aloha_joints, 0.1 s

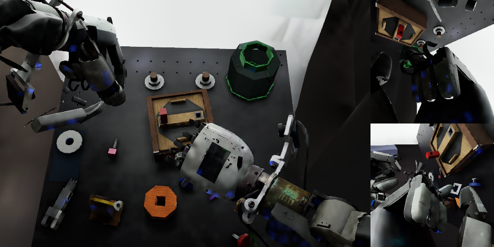R joints -36 -60 43 3 30 -103, 400 -47 92, 0 43 -90, -50 -78 -38, 11, tips 41 88 64, 42 51 69, 23 74 2, 36 73 -13, 47 71 -29. L joints -4 -74 90 5 53 25, 500 87 173, -35 -71 -61, 84 6 -55, 23, tips 34 -96 76, 32 -45 78, 25 -73 17, 41 -70 5, 56 -67 -8. Camera 165 -14 701, 46 -1 -89, -2 -100 0
[-0.068, -1.292, 1.575, 0.087, 0.918, 0.442, 0.25, 0.034, -0.096, 0.076, 0.032, -0.045, 0.078, 0.025, -0.073, 0.017, 0.041, -0.070, 0.005, 0.056, -0.067, -0.008, -0.636, -1.043, 0.744, 0.047, 0.528, -1.801, 0.11, 0.041, 0.088, 0.064, 0.042, 0.051, 0.069, 0.023, 0.074, 0.002, 0.036, 0.073, -0.013, 0.047, 0.071, -0.029]

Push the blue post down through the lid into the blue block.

[-0.068, -1.292, 1.575, 0.087, 0.918, 0.442, 0.28, 0.034, -0.096, 0.076, 0.032, -0.045, 0.078, 0.025, -0.073, 0.017, 0.041, -0.070, 0.005, 0.056, -0.067, -0.008, -0.610, -1.049, 0.804, -0.170, 0.547, -1.735, 0.00, 0.041, 0.089, 0.064, 0.042, 0.051, 0.069, 0.023, 0.074, 0.002, 0.036, 0.073, -0.013, 0.047, 0.071, -0.029]
